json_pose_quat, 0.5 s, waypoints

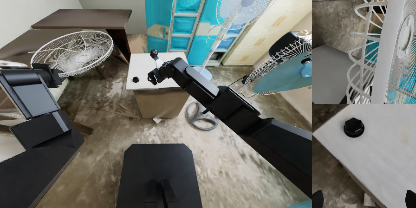R 611 32 131, 49 53 -70, 73 -69 -1, 80. L 584 502 162, 78 -1 -62, 62 0 78, 14. Base. Camera 220 24 486, 50 -1 -87, -1 -100 0
{"right": {"position": [0.611, 0.032, 0.131], "rotation": [0.160, -0.847, -0.362, -0.355], "gripper": 0.080}, "left": {"position": [0.584, 0.502, 0.162], "rotation": [0.312, 0.637, 0.636, 0.304], "gripper": 0.014}, "base": [0.000, 0.000, 0.000]}

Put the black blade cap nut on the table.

{"right": {"position": [0.670, 0.133, 0.100], "rotation": [0.176, -0.823, -0.396, -0.367], "gripper": 0.079}, "left": {"position": [0.585, 0.510, 0.170], "rotation": [0.314, 0.633, 0.636, 0.311], "gripper": 0.000}, "base": [0.000, 0.000, 0.001]}
